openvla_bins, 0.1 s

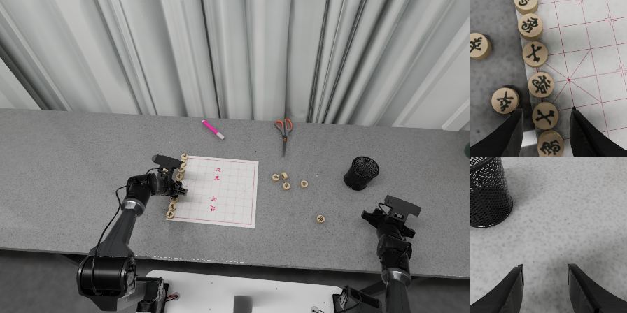R 476 185 877, 33 -20 92, 90 36 -25, 36. L -215 107 957, 13 16 98, 95 25 -17, 36. Camera 905, 0 -57 -82

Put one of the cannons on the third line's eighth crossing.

128 128 128 128 128 128 91 132 126 129 128 130 131 91
